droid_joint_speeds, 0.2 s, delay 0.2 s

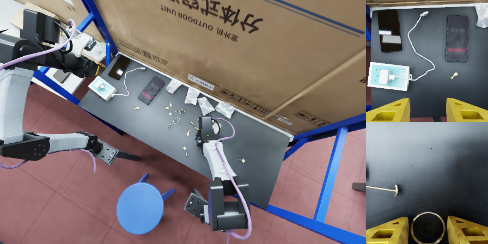R joints 32 103 55 -30 9 33, 303 -151 14, 27 -1 -96, -5 -100 -1, 28. L joints 12 77 99 -83 7 12, 275 350 322, 49 -2 -87, -3 -100 0, 25. Camera 108 -114 847, 25 12 -96, 47 -88 1

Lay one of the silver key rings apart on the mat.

[-0.01, 0.00, -0.04, 0.06, 0.00, -0.01, 0.73, 0.00, 0.00, 0.00, 0.00, 0.00, 0.00, 0.72]
